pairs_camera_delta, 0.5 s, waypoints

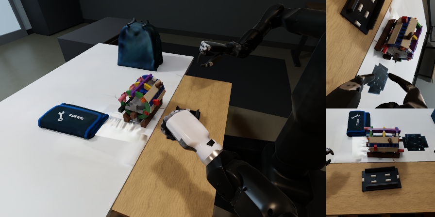R 167 -201 853, -71 68 16, -60 -48 -64, 22, tips 9 93 176, 9 136 188, -6 89 119, -24 94 123, -44 99 121. L 20 55 557, -55 16 82, -28 -96 0, 22, tips -13 103 175, -12 149 179, 3 103 116, 23 104 115, 41 111 118. Camera 570, 0 -77 -63

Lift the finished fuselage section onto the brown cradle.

R: position x=+69 y=-14 z=+24 rotation rx=-21.2 ry=+9.1 rz=+4.8 grip=+4 thumb thumb_x=+0 thumb_y=+0 thumb_z=+0 index index_x=+0 index_y=-1 index_z=+0 ring ring_x=+0 ring_y=+0 ring_z=+0 | L: position x=+39 y=+67 z=-51 rotation rx=+15.9 ry=-2.8 rz=-17.1 grip=+5 thumb thumb_x=+0 thumb_y=+1 thumb_z=+0
